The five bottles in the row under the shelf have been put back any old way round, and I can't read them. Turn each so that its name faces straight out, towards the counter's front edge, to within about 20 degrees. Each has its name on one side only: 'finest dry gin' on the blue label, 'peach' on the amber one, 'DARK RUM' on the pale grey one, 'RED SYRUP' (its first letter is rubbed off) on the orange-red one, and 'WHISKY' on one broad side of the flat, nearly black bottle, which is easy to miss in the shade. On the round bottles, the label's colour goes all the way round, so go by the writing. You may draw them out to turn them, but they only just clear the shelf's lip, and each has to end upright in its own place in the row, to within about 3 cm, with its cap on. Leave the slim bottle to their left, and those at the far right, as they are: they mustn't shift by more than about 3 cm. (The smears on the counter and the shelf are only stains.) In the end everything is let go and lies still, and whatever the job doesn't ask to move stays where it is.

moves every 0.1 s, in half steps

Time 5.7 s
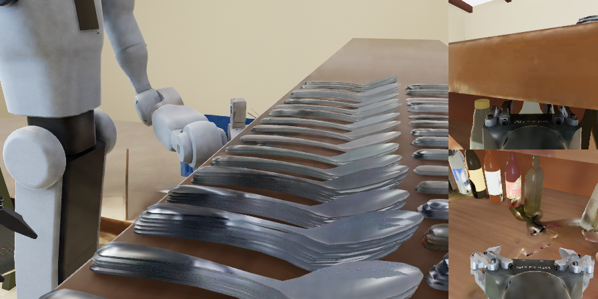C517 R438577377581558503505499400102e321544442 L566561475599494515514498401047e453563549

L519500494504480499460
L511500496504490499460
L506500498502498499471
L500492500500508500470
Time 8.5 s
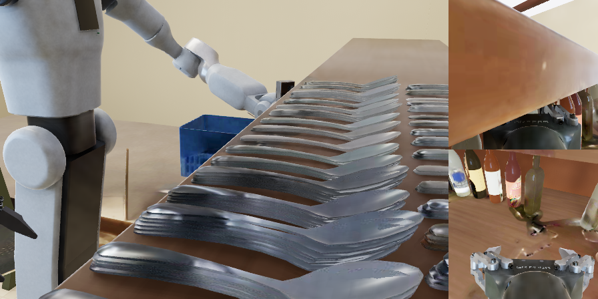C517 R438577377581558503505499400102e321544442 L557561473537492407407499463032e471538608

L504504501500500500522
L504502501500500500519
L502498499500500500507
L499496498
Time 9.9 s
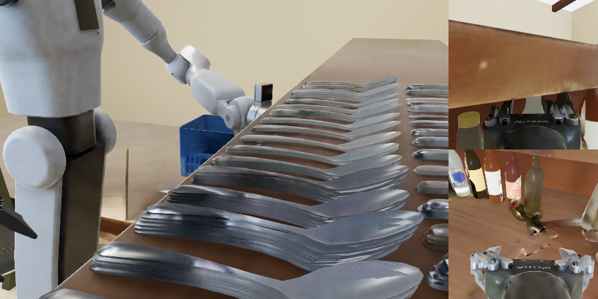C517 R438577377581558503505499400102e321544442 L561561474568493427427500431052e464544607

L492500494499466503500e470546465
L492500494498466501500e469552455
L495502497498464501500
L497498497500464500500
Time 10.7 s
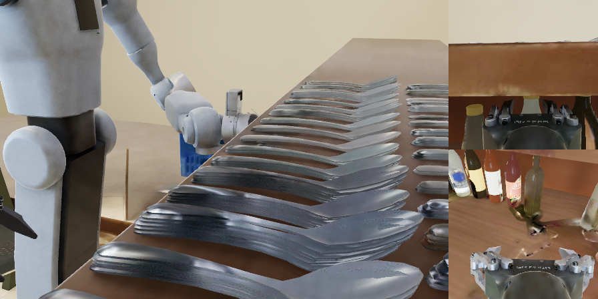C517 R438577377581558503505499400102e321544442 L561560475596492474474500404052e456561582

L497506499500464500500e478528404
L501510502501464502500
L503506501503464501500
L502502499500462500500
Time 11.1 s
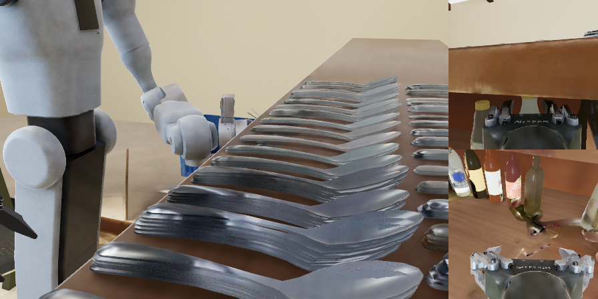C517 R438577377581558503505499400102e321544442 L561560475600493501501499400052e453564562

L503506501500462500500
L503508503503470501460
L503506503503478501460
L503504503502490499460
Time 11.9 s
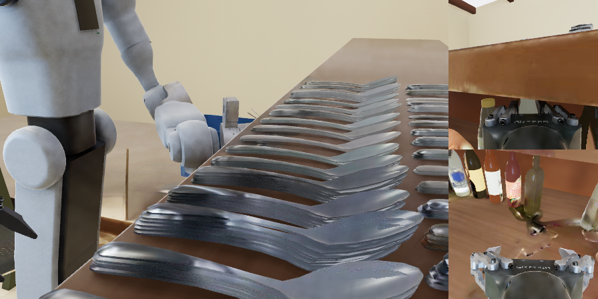C517 R438577377581558503505499400102e321544442 L561561475599494513513501401031e457561554

L501486496499534496490e494512588
L505486494497538497490e496506594
L507486496497538499490
L511486494497536499490
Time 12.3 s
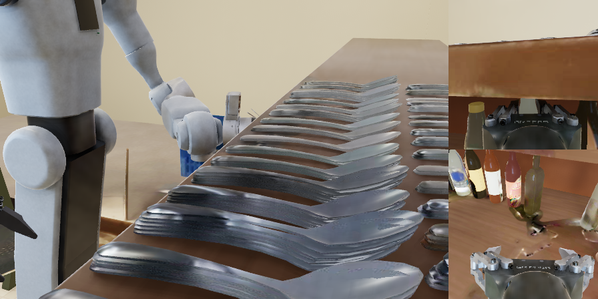C517 R438577377581558503505499400102e321544442 L563561474599494485485500401031e458561573

L511486494497536497490
L513486494497536497490
L513486496499536498490
L513486496499536498490
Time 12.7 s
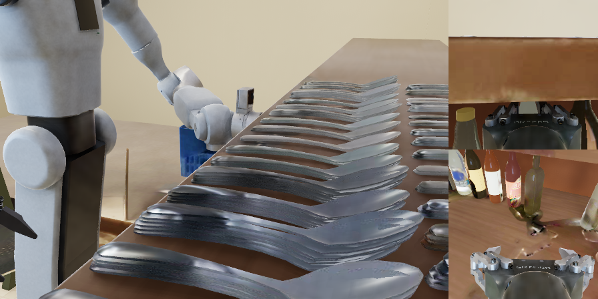C517 R438577377581558503505499400102e321544442 L565561472591494459459499409031e462555589

L514486498499536496490
L512486498499536496490
L513488500499534498490
L509488501499534498490e508474537
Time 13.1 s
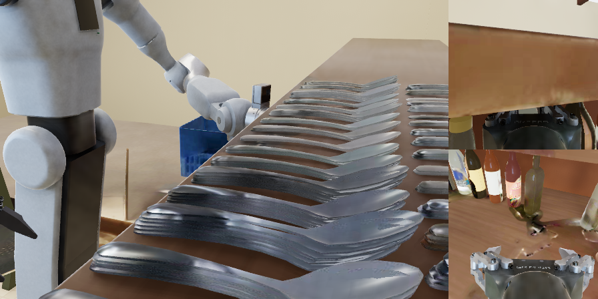C517 R438577377581558503505499400102e321544442 L566560470576494435435499424031e465548600

L505488503499534496490e507478529
L504492507497522497490
L507498508499512498490
L504502505499510498490
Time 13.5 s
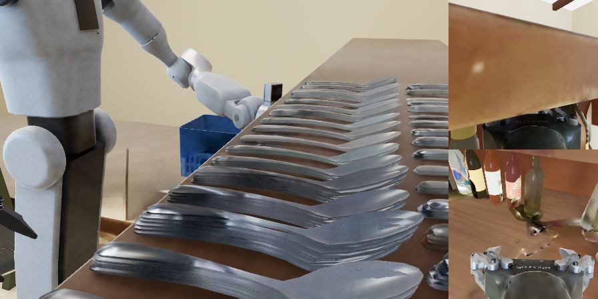C517 R438577377581558503505499400102e321544442 L566560470565493424424499435031e466545603

L504504507499508498490
L504504505500504500522
L504504505500500500522
L501502504500500500519
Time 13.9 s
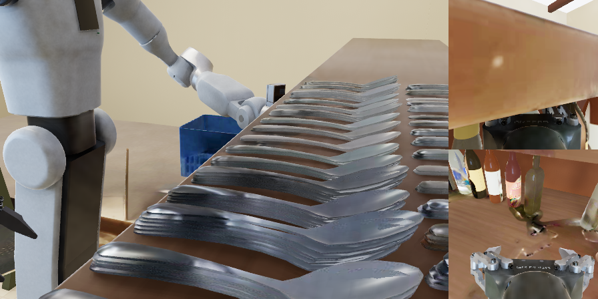C517 R438577377581558503505499400102e321544442 L566561471562492422422499437046e467545604

L501502504500500500506
hold
hold
hold
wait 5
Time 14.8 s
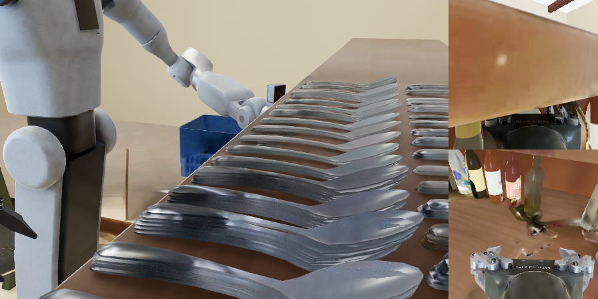C517 R438577377581558503505499400102e322545443 L566561471562492422422499437051e466544604

R524496503499504496460 L490502514
R547492504498508494460 L480502529
R567488513498510492460 L473504540
R573486513497510490480 L471498543
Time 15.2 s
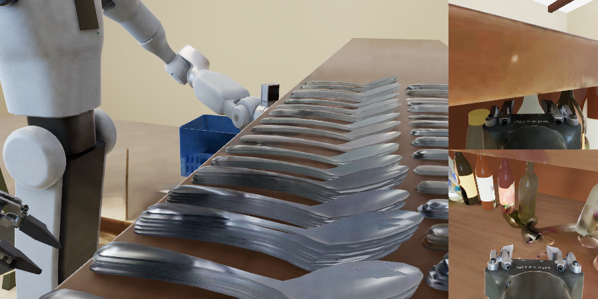C517 R448576377583555496498497400057e326549444 L562562478563493422422499437051e463543610

R576486516496510489492 L471500543500498500500
R575486512496510489500e530526509 L473498542
R574486516496510489500e529524506 L471500541
R572488515497510490500 L475498546e468488537
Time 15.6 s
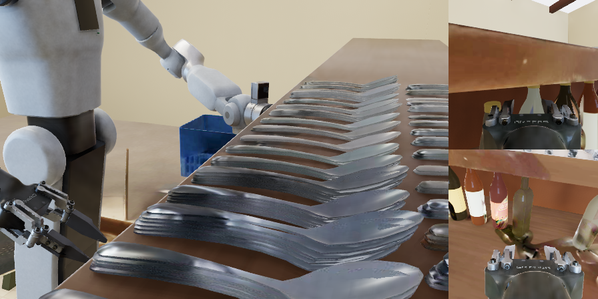C517 R463573379586549487488494401053e333555446 L557562488564493423423499436051e459539619

R574486516497510490500 L472500544e467488535
R576484514496512489500 L472500544
R574484515496510489500 L475500541
R574486515498510488500e536520501 L476500543
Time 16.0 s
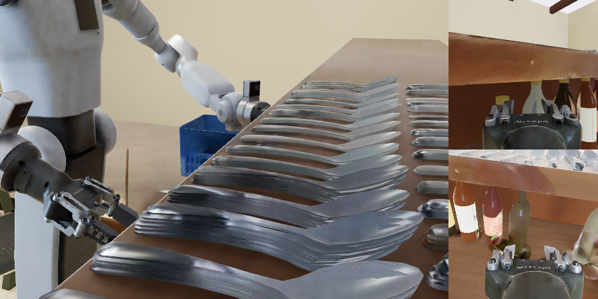C517 R477571380588542477479492403053e342562449 L552563498564493423423499436051e453535626

R573486513496514489500e534518500 L474500544500498500500
R557492516498508492500 L479500534
R560488517498510488500 L479500532
R565488507496516487500 L479500540e472482525
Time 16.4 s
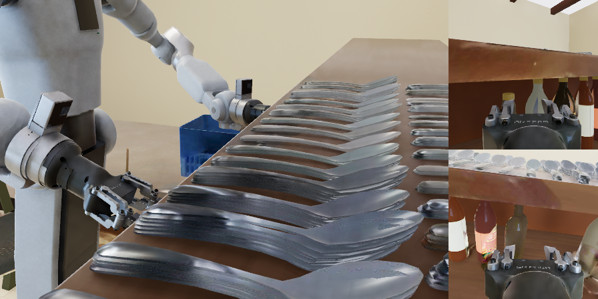C517 R490568381588534467468491406053e349566451 L548563506564492424424499435051e450530632

R547494517500508492500e515506493 L486502528e476494516
R543494512497510490500e507500483 L484500524
R550496505493514490500 L482496531
R560496517496514487500 L482504535
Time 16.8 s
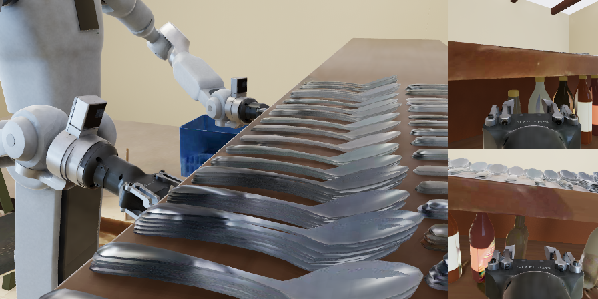C517 R500566382587526457458490410053e355568452 L545563513564493424424499435051e446526636

R554492512496516487500e538514509 L480502531500498500500
R550496514498516486500e531510499 L484502528e476490516
R548496512496516487500 L485500526e474494512
R543498510496518487500 L487500525
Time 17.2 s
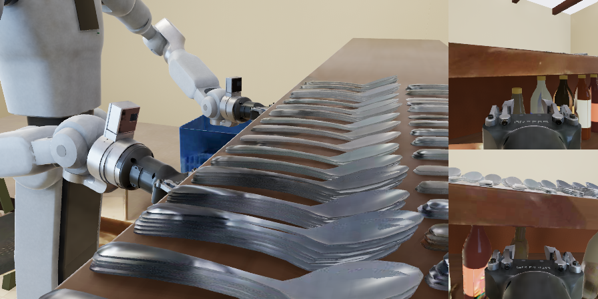C517 R509564382582515445445492417053e364571455 L542564519565493425424499435051e442523639

R541498510496516487500e535508497 L486500523
R537500509496516487500e528504481 L490500520
R535498510494516487500 L489500518500498500500e480496509
R533500511496516487500 L490500516e477502505
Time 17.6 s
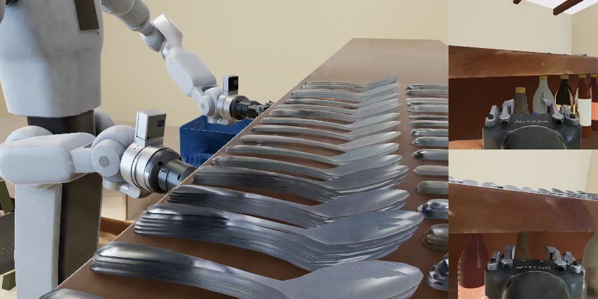C517 R515563383575504434434495425053e371572455 L540564524566493425425500434051e440520641

R528502510496514487500e536504489 L489502512
R519504507498510492500e518500463 L494498506
R516502505496508495500 L495498506
R516496503496508493500 L495498506e479510500
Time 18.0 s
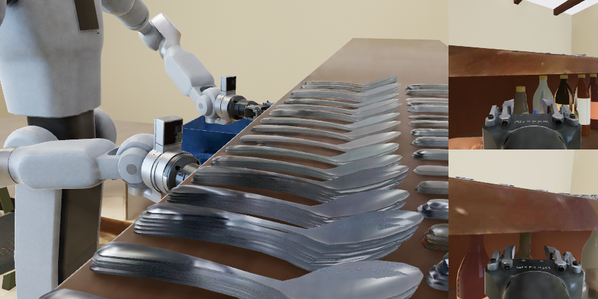C517 R518562383569497427427498431053e376572453 L539564526566493425425500434051e438519642

R516502505498508492500e526500475 L496500508e475514500
R511502503498506494500e514496458 L497502503
R514500504497504497500 L497500503
R514498504497506497500 L495500506500498500500
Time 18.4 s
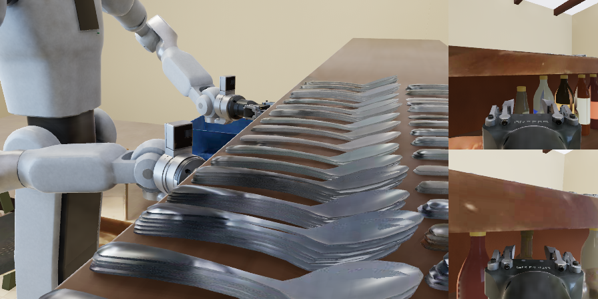C517 R520562383564493424424500436053e380572449 L538564528566493426425499433051e435521642

R514498506499506496500e521496466 L495500506e479510500
R509500503e509492449 L496500501e474518498
R507496502
hold
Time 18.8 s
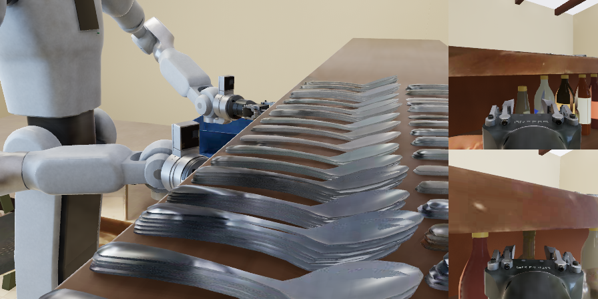C517 R522562384563492422422501437053e383572444 L538564528567492426426500433051e432522642

hold
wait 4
R506498492
R510498486500504500500
R516496476500508500500
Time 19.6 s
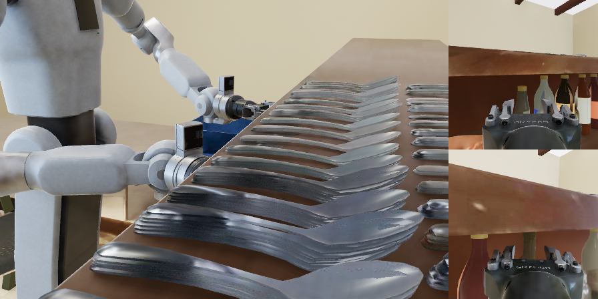C517 R523562382562492422421501438053e385571442 L538564528567492426426500433051e432523642

R519496473500510500500e539490465
R518496471500512500500e541488456
R522492476498508501500
R519496481500508500500
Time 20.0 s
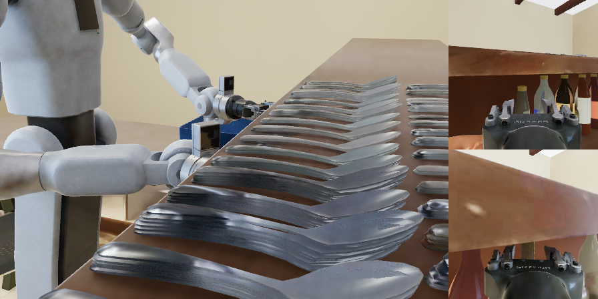C517 R527561376555492417417501444053e393570437 L538564528567492426426500433051e432523642

R513500481500510500500
R514500483500512500500e538488480
R511498482500512500500e537486472
R515492487498506501460
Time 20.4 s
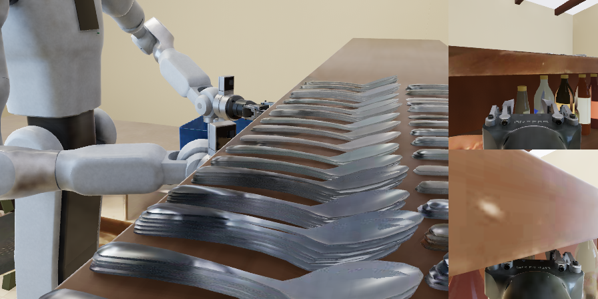C517 R529560373549492413413501451047e400568435 L538564528567492426426500433051e432523642

R513498488500504500460
R506502494500504500460
R502502499500502500475e507496489
R503498501501492502475e485494471
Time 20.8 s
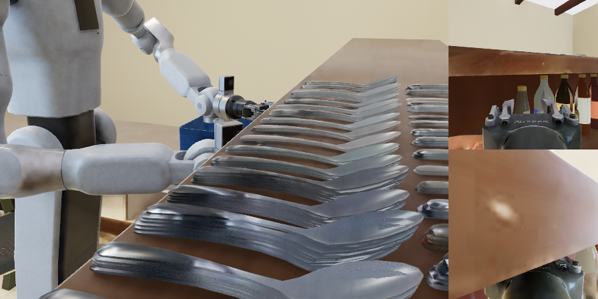C517 R530560371548492413412501452026e401567433 L538564528567492426426500433051e432523642

R503494501501482502475
R501494504500472500490
R501494504499466498490
R498494501499464498490
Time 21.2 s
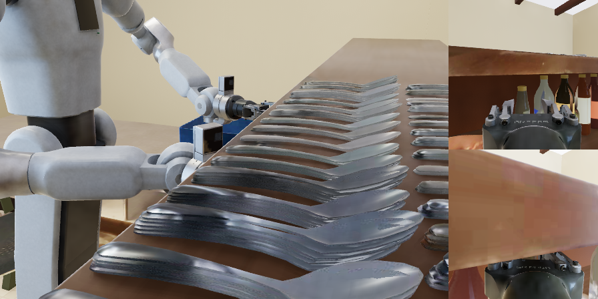C517 R532560373566492425425501434026e390565423 L538564528567492426426500433051e432523642

R496494501500464500490
R498494501500464500490
R498494501497464499490
R497494499497464499490
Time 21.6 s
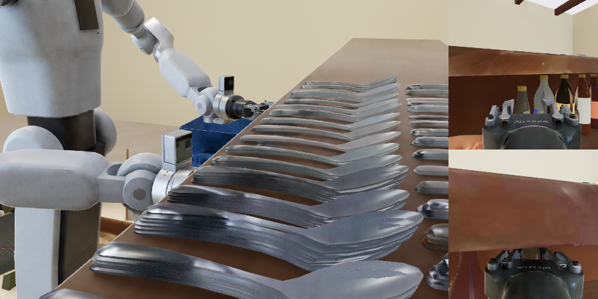C517 R533560374584493446446501416026e378558412 L538564528567492426426500433051e432523642

R497494499498466501490
R496494495498466501490
R496494495497464499490
R498496494497466499490e478472471
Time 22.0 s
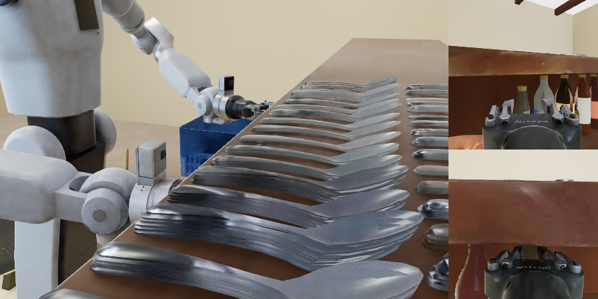C517 R533560376596492471471501404026e371550402 L538564528567492426426500433051e432523642

R498496492498466501490e488476476
R496496489500466500490
R496496489499466498490
R496500487497476499490
